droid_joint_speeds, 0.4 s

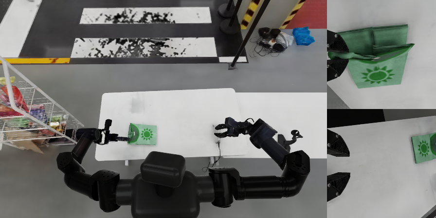R joints -17 -95 46 -104 -41 0 45, 351 -371 223, 17 55 -82, 96 -29 1, 29. L joints -35 59 -54 -74 80 57 -32, 359 277 69, 4 -69 -73, -14 -72 68, 12. Camera 7 -4 1405, 41 0 -91, -4 -100 -1

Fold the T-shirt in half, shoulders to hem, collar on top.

[0.00, 0.00, 0.00, 0.00, 0.00, 0.00, 0.00, 0.70, -0.01, -0.06, -0.04, 0.13, -0.11, -0.09, -0.11, 1.00]
